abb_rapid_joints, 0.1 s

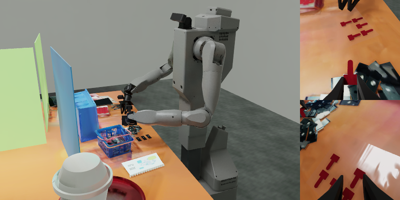R joints 9 -50 18 103 -37 -28 30, 477 -237 52, 42 65 -63, 70 -68 -23, 27. L joints 16 23 -35 -85 -4 5 69, 498 -34 61, -10 -84 -53, -98 16 -7, 18. Camera 954 1706 883, -32 -88 -34, -94 34 0
T_ROB_R: MoveAbsJ [9.1,-49.8,17.7,102.7,-36.6,-28.1,29.6], vmax, fine, tool0;
T_ROB_R: g_MoveTo 26.6;
T_ROB_L: MoveAbsJ [16.4,22.6,-35.4,-85.3,-4.0,4.6,68.7], vmax, fine, tool0;
T_ROB_L: g_MoveTo 17.6;

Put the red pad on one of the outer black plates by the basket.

T_ROB_R: MoveAbsJ [12.1,-47.4,15.3,104.3,-38.1,-29.0,24.0], vmax, fine, tool0;
T_ROB_R: g_MoveTo 27.7;
T_ROB_L: MoveAbsJ [13.4,25.5,-33.1,-88.6,-3.0,5.0,67.8], vmax, fine, tool0;
T_ROB_L: g_MoveTo 13.7;
